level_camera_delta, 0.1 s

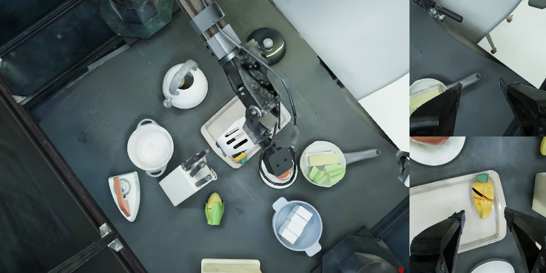R 91 687 71, -4 97 -24, -83 -16 -53, 48. L 444 591 35, 10 82 57, 98 1 -18, 47. Camera 766, 0 99 13, 100 0 0

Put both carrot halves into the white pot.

R500516495500500500499 L500500500500500500499
